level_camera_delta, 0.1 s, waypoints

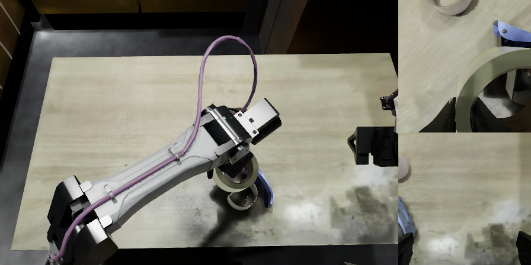R 347 555 221, -3 88 47, 100 2 2, 89. L 55 667 234, 3 97 25, 74 15 -66, 14. Camera 818, 0 92 40, 100 0 0

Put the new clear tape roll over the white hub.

R499500500500500501501 L509476481510492501486
